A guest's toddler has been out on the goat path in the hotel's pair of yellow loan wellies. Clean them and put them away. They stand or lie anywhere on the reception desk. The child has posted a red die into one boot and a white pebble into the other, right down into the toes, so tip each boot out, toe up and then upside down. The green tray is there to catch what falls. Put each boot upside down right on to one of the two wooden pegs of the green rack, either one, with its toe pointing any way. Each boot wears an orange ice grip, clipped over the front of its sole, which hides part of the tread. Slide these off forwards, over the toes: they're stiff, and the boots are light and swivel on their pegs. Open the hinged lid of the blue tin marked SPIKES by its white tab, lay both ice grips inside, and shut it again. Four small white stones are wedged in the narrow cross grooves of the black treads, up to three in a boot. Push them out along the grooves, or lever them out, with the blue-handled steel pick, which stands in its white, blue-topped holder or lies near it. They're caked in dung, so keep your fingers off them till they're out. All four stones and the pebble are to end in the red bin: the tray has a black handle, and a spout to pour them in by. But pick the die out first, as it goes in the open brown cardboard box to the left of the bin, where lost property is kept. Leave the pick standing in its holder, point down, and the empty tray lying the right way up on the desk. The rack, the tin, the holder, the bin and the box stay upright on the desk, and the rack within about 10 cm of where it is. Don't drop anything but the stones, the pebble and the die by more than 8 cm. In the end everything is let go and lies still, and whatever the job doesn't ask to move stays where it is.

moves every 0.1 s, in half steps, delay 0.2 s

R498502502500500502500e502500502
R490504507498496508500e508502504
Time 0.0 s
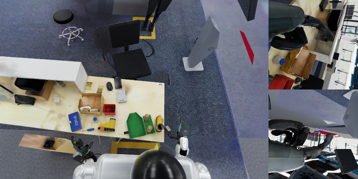C563 R599794319514582556512442581097e578778214 L415770290524451584597503474120e463769207

R481508513497492514500e519506509
R473512520497488520500e527508514
R467518522493484524500e535510520
R461520524490482529500e541510524
R457520523488480531500e548510527
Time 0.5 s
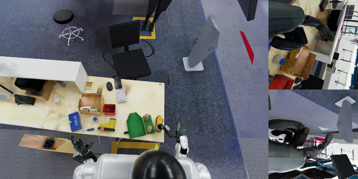C563 R594796321499584554514446583097e582779216 L415770290524451584597503474120e463769207

R455520519486476531500e552508529
R455522515484474529500e556506533
R456520509480474529500e556504535
R460520502478474527500e556500535
R466516498477474525500e556498535
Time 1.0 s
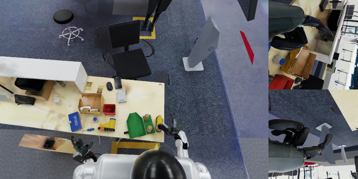C563 R580802325462584538510463592097e594781223 L415770290524451584597503474120e463769207

R472514494477474521500e554496535
R477512489477476517500e550492531
R485510487479480515500e544492527
R493506488483482513500e539490524
R495504490485486511500e531492520
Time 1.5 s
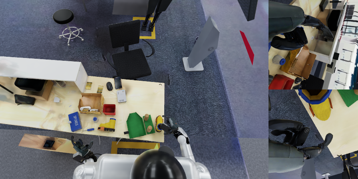C563 R570806323437577508494485599097e606780231 L415770290524451584597503474120e463769207

R500502492488490507500e523494517
R500502496492494502500e515496509
Re506498506
hold
hold
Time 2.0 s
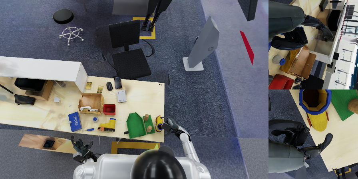C563 R569807320431572494486495599097e612778235 L415770290524451584597503474120e463769207

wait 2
R496516498500500504500e498500500
R486546495500500508500e490504501
R484552493498502506500e486504501
R490526495e492502500
R498504500
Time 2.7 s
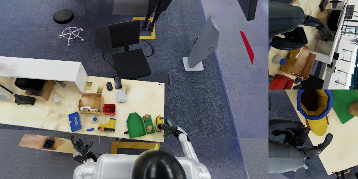C563 R567812320429570493486495599097e612778235 L415770290524451584597503474120e463769207

hold
hold
hold
R498500500502500500460
R500500500502500500460
R500500500500500500460
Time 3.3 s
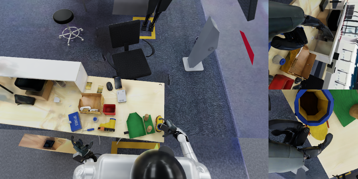C563 R567814319428569494486495599085e611779235 L415770290524451584597503474120e463769207

R500500500500500500460
R500500500500500500460
R500500500500500500460
R500500500500500500460
hold
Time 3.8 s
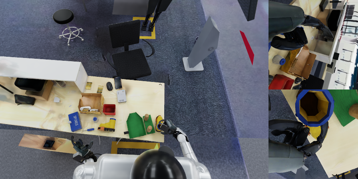C563 R566814319428569494486494599053e611779236 L415770290524451584597503474120e463769207

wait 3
R491474515504498502490e503500512
R469408550518494507490e510496539
R444332577533490510490e518492571
R436294572539486512490e523484587
R438308542537484510490e523480581
R461370518524488505490e515484557
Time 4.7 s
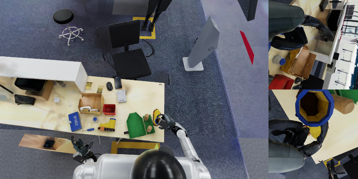C563 R558792328424565498482482597053e613778243 L415770290524451584597503474120e463769207

R486442507512494501490e508492526
R498486502
hold
hold
hold
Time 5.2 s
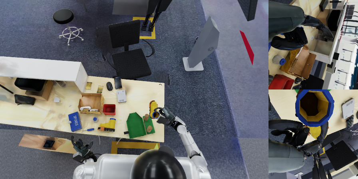C563 R551771332422563502476468592053e616775253 L415770290524451584597503474120e463769207

hold
hold
hold
hold
hold
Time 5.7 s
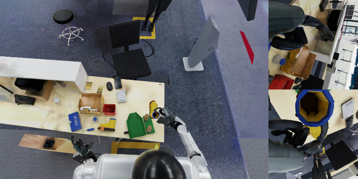C563 R551771332422563502476468592053e616775253 L415770290524451584597503474120e463769207

hold
hold
R490504503498500502490e494502504
R462518506492498504490e481504515
R426536510484494509490e460508530
R392548510479490511490e442508543
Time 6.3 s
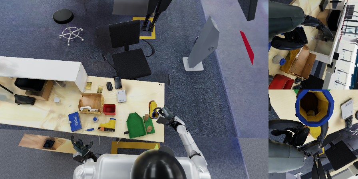C563 R549772332422562501476468592053e614775254 L415770290524451584597503474120e463769207

R362554502477488511490e427504552
R343556493478486505490e417498559
R337556480482482499490e409490561
R344554471487482491490e409482559
R360550466493484486490e411476553
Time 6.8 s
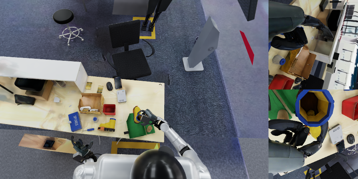C563 R517788330420557480466486593053e599776265 L415770290524451584597503474120e463769207

R384542471499486484490e418472545
R408534475505488484490e430472536
R437522484507492486490e448476527
R464510494504496492490e467484516
R486502501e484492507
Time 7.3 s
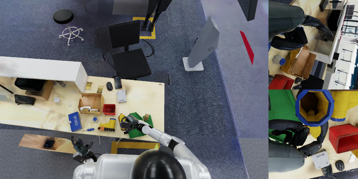C563 R487803321433567468453494588053e580771276 L415770290524451584597503474120e463769207

R496500500
hold
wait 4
R498512502e492498500
R498542504e478498495
R498562502e467498492
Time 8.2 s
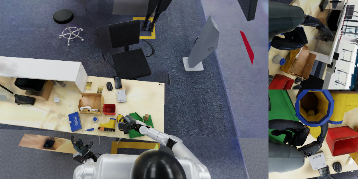C563 R484804321435569468451494587053e576769278 L415770290524451584597503474120e463769207

R500554496e471498492
R498524494e486500495
R498506496
hold
hold
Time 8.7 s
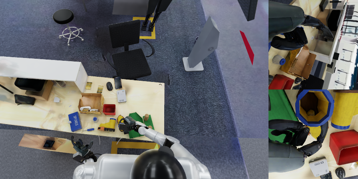C563 R484814322435569468452494587053e572769277 L415770290524451584597503474120e463769207

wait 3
R500500500500500500530 L500500500500500500460
R500500500500500500530 L500500500500500500460
R500500500500500500519 L500500500500500500487
R500500500500500498505 Le485500491
Le485500491
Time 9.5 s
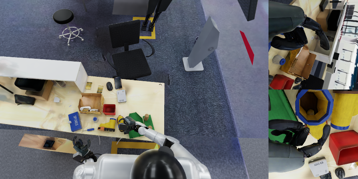C563 R484814321435569468451494587069e571769277 L415770290524451584597503474079e463769207

hold
hold
hold
hold
R511492513510500501500e510500505
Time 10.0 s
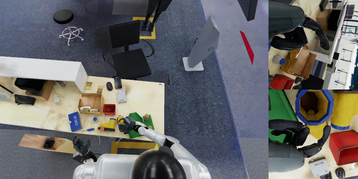C563 R484814321435569468452495587071e572769277 L415771290524451584597503474079e462769206

R539470550532498502500e537498516
R577438590560496502500e572494530
R609404610584494501500e604484538
R628376603598488500500e624472539
R635358576604482496500e632460534
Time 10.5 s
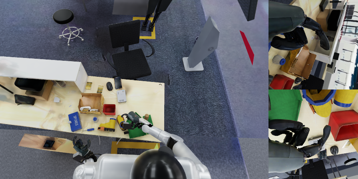C563 R493803332434575490449466579071e581767281 L415771290524451584597503474079e462769206

R629358542602478490500e630452524
R611376513589476487500e615448515
R588408497569480488500e591454507
R556446495542488492500e556470501
R526480498516496495500e524486499
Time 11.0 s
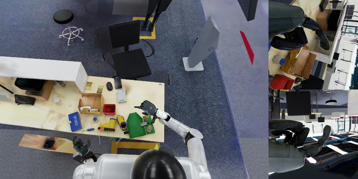C563 R520769343434563540436424514071e609758287 L415771290524451584597503474079e462769206

R508494502
hold
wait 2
L504500504500502502500e498500500
L513498515498508504500e494504504
L528500534495518510500e488508509
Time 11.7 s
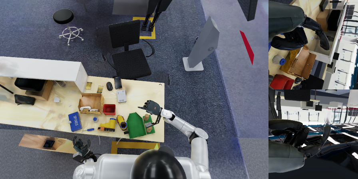C563 R525765343434560545433426502071e616755287 L415770290524451584597504474079e461769206

L545500549493528514500e481512513
L558502559489534519500e473514518
L570506562487540525500e469516520
L580514565486544531500e463518526
L586522563482546537500e460518530
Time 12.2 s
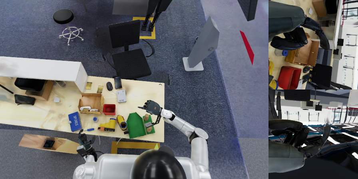C563 R525765343434560545433426502071e616755287 L426771300549462579587513453079e457771209

L589530557478546541500e456518533
L587542549477546545500e454516535
L583554541475546552500e450514539
L568564534475542558500e450512543
L552574525476538562500e450510543
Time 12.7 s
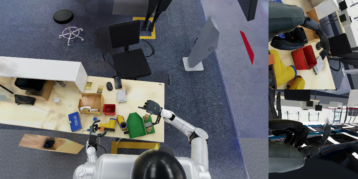C563 R525765343434560545433426502071e616755287 L449780315585503553550526418079e446775216

L531580520474534564500e450506543
L509582516476528566500e450504543
L487580515478522565500e452500541
L469574512480518565500e454498541
L455564513484514563500e458496539
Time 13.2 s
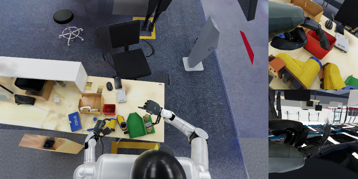C563 R525765343434560545433426502071e616755287 L458802320576563518507520402079e433777227

L445554513485510559500e462494534
L439542514489508555500e466494532
L441530514493504547500e472494528
L449520513494502536500e479494521
L461512510496502528500e485496517
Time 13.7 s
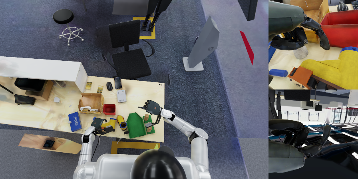C563 R525765343434560545433426502071e616755287 L445817322532595500489504401079e423776235

L474506508497500516500e491496511
L490502505e496498504
L496502502
hold
hold
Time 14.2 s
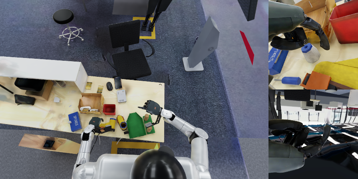C563 R525765343434560545433426502071e616755287 L438819324516599497488499401079e420775238

hold
L500522502e500500504
L502562500e500500508
L502570494e501500510
L500538494e500500504
L500508500
hold
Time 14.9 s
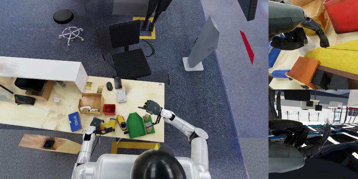C563 R525765343434560545433426502071e616755287 L439830323516599497489499401079e420775239

hold
hold
L500500502500498500460
L500500502500498500460
L500500500500500500460
L500500500500500500460
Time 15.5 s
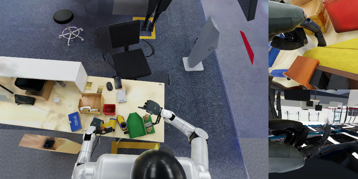C563 R525765343434560545433426502071e616755287 L439830323516599497489499401055e420775239

L500500500500500500460
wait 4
L499474510502498494490e494498502
L496416530505496478490e482494507
L496366542510498467490e471488514
L498382532511502475490e475490512
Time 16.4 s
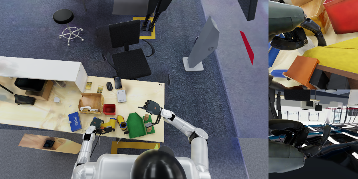C563 R525765343434560545433425502071e616755287 L439826324521598497490499401055e420775239

L497446512506502492490e488494505
L498488502
hold
hold
hold
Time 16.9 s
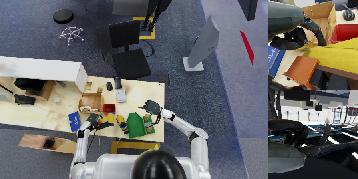C563 R525765343434560545433425502071e616755287 L439808329534594501490505401056e417773242

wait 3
L517496509502498494490e506502506
L562486528503496482490e525508523
L621470551504494466490e551514543
L666450566501492454490e570514562
L690434567497494448490e580508571
L696420557493498450490e582500573
L681418539490502459490e578492568
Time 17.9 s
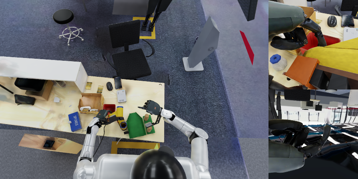C563 R525765343434560545433425502071e616755287 L465801340558581505499507400056e426775250

L648428521488504469490e563488554
L593454511493504480490e540490534
L538480504500502494490e517496515
L508496502
L504498500
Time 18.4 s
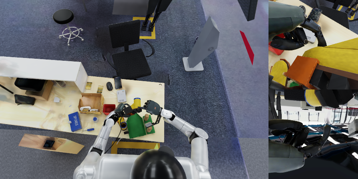C563 R525765343434560545433425502071e616755287 L500786347579561498499498400056e441774263

L504498500
L504498500
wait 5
R496506504e492502502
R485518515e474506508
R469532524498498502500e453510513
R459538524e439512516
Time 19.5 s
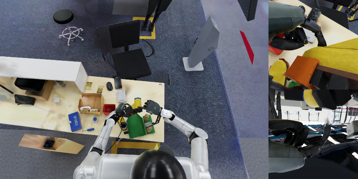C563 R525766344434560545433425502071e614755288 L500785347579561498499499400056e442774263

R459534518e441510514
R468522508500498502500e458506508
R482510501e480502503
R494502498
hold
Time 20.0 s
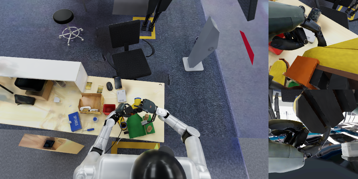C563 R518773348433559544434425501071e604757290 L500785347579561498499499400056e442774263

hold
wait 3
R498500500500500500460
R498500500500500500460
R500500500500500500460
R500500500500500500460
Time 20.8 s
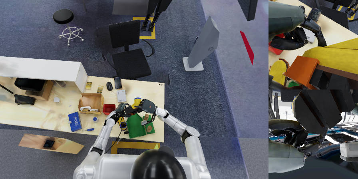C563 R518773348433559544435424501053e603757290 L500785347579561498499499400056e442774263

R498500500500500500460
hold
hold
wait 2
L500500500498502498535
L500498500500502498535
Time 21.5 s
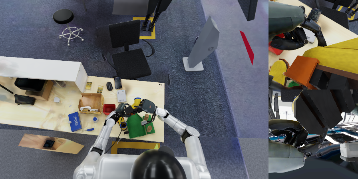C563 R518773348433559544434424501054e603757290 L500785347579561498499499400056e442774264

L500498500500500500524
L498504500498498502507
L498504500498500500505
L498502500500500500505
hold
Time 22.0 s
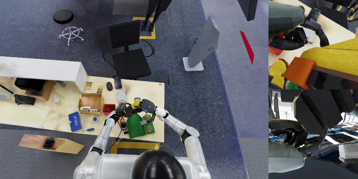C563 R517773348433559544434424501054e603757290 L500785347579561498499498400075e442774264

hold
hold
L478514503498498506500e490500499
L422544511499492524500e462500494
L347578517499484546500e427498488
L279594517496478562500e401490480
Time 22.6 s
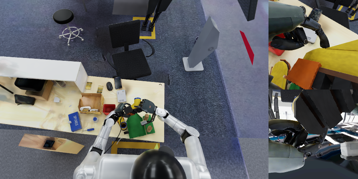C563 R517773348433559544434425501054e603757290 L497787347576564499500498400076e439774263

L230584510494474574500e384478477
L205556497495472580500e380468473
L209522485495474578500e386458471
L242490477494478568500e402454474
L298474478495484554500e427458480
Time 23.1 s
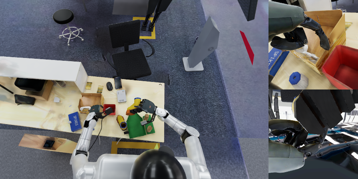C563 R517773348433559544434424501054e603757290 L434806350523597507521502402076e415769259

L379478483496490532500e455472489
L455492493497496512500e484488495
L492500498
L500500500
hold
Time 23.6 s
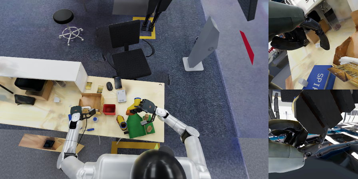C563 R517773348433559544434424501054e603757290 L398802346489599504530507405076e400762255

hold
L480508497498498504500e498500500
L433532488495494512500e496498498
L382556471489488523500e492494498
L359568450482488527500e490492499
L374562441479492523500e492494498
L419540455485494515500e494496500
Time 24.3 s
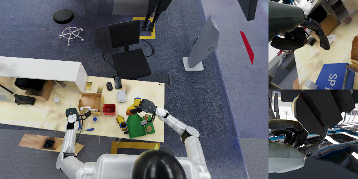C563 R517773348433559544434424501054e603757290 L381810342476597498533506406076e400761255

L469516480494498504500e498498500
L494502496
hold
hold
hold
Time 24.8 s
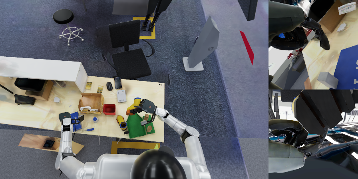C563 R517773348433559544434424501054e603757290 L368817335468594489535501406076e399760254

L498502498500500500460
L498500498500500500460
L500500500500500500486
hold
hold
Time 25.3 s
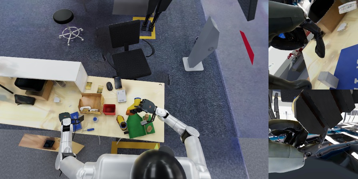C563 R517773348433559544434424501054e603757290 L367817335468594489535501407039e399760254

hold
L498506500e502500504
L492522500e505500514
L486538501498498498500e508498526
L484544499e510496531
L484536499e508496528
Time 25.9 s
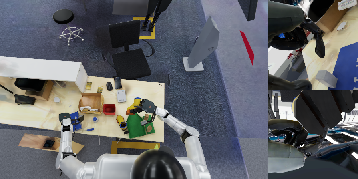C563 R517773348433559544434424501054e603757290 L366820335468594489536501407039e399760256

L490524499e507498518
L498510500e504500508
L502504502
hold
hold
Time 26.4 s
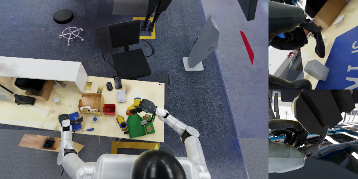C563 R517773348433559544434424501054e603757290 L363826334469594488536500407039e400759261

hold
L502500502500500502460
L502500502500500502460
L502500502502500500492
L502500500500500500492
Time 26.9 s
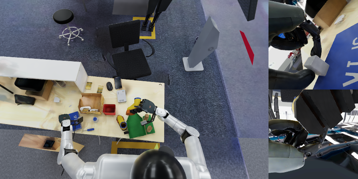C563 R517773348433559544434424501054e603757290 L363827334468594488536500407014e401760261

L500500500500500500492
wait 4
L504488502495500516492
L508478504490502531492
L510486503493504520492
L512488503491502519492
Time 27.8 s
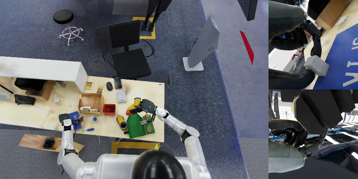C563 R517773348433559544434424501054e603757290 L363825335461591486537501407014e401760260

L512480501488500531492
L516476505486500535492
L518478507486500533492
L521480509486502533492
L523480511486502533492
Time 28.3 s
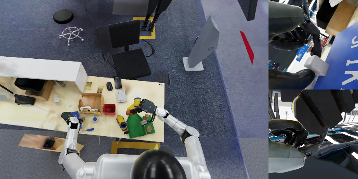C563 R517773348433559544434424501054e603757290 L365819335438575477536501407014e403761261

L527482512488502533492
L527482512488502533492
L516492507491500519492e509496521
L508500504e497492510
hold
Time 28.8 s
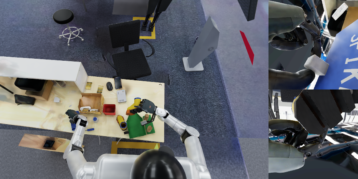C563 R517773348433559544434424501054e603757290 L370814337419551470536501407014e408763266

hold
hold
L498498498500500500530
L498498498500500500530
L498500500500500500517
